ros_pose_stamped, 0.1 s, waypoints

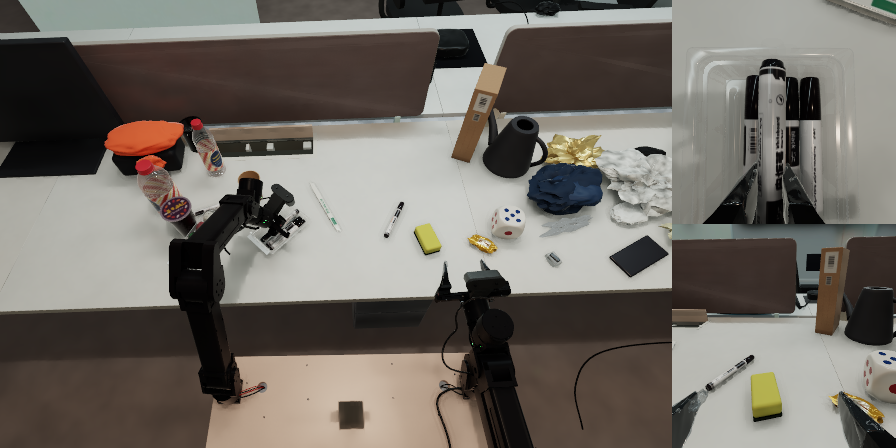R 245 -285 161, 100 6 0, 6 -100 0, 88. L 460 196 41, 35 -36 -87, -70 -71 1, 16. Camera -145 14 969, 54 1 -84, -1 -100 -2
right_pose: {position: {x: 0.2451, y: -0.2849, z: 0.1614}, orientation: {x: -0.705, y: -0.022, z: -0.708, w: 0.021}}
right_gripper: {position: 0.0878}
left_pose: {position: {x: 0.4596, y: 0.1963, z: 0.0409}, orientation: {x: 0.894, y: -0.366, z: 0.236, w: 0.103}}
left_gripper: {position: 0.0161}

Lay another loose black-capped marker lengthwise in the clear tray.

right_pose: {position: {x: 0.2451, y: -0.2849, z: 0.1615}, orientation: {x: -0.705, y: -0.022, z: -0.708, w: 0.021}}
left_pose: {position: {x: 0.4592, y: 0.1984, z: 0.0302}, orientation: {x: 0.899, y: -0.361, z: 0.232, w: 0.092}}
left_gripper: {position: 0.0000}
